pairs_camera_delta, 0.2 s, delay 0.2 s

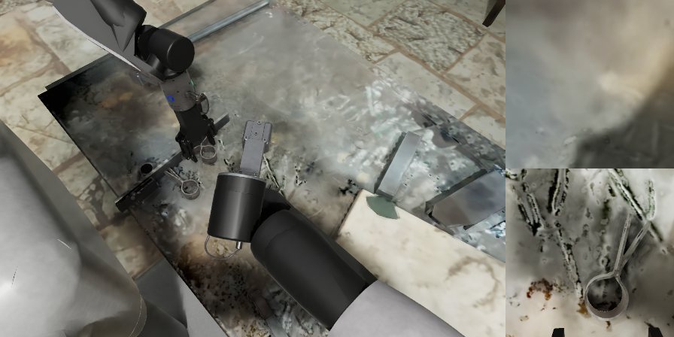R 1 88 670, 7 18 98, 98 17 -10, 59. L -116 -47 801, 16 61 77, 67 -64 37, 53. Camera 689, 0 -50 -86

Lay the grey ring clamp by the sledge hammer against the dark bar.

R: rotation rx=+0.0 ry=-0.1 rz=+0.0 grip=+1 | L: position x=-3 y=-3 z=+1 rotation rx=-0.2 ry=-0.1 rz=-0.4 grip=+1
